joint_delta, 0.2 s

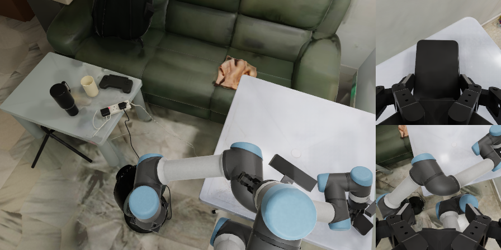R joints -181 -132 63 -43 -90 17, 44 -117 945, 37 0 -93, -27 -96 -11, 85. L joints -255 -26 46 -129 -111 45, 291 -624 325, -26 -39 -89, -84 54 1, 71. Camera -197 -6 1645, 45 16 -88, 34 -94 0

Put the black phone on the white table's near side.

L491515481504497512481
